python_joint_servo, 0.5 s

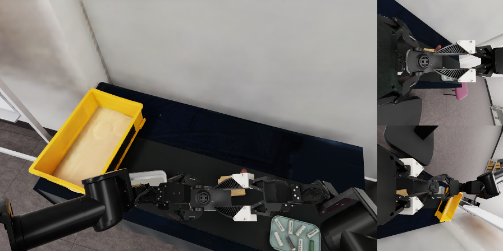R joints -35 -35 54 -77 -4 -8 63, 447 17 237, -6 75 -66, 93 29 24, 46. L joints -23 45 -61 -94 15 14 -21, 444 58 200, 37 -66 -66, -93 -28 -24, 76. Camera 179 20 1058, 51 17 -84, 31 -95 0
right.servo_j([-0.615, -0.615, 0.949, -1.341, -0.069, -0.134, 1.093])
right.gripper.move(0.046)
left.servo_j([-0.395, 0.778, -1.061, -1.637, 0.256, 0.247, -0.366])
left.gripper.move(0.076)

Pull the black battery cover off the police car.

right.servo_j([-0.616, -0.619, 0.941, -1.349, -0.074, -0.136, 1.102])
right.gripper.move(0.001)
left.servo_j([-0.394, 0.781, -1.063, -1.625, 0.252, 0.257, -0.363])
left.gripper.move(0.036)
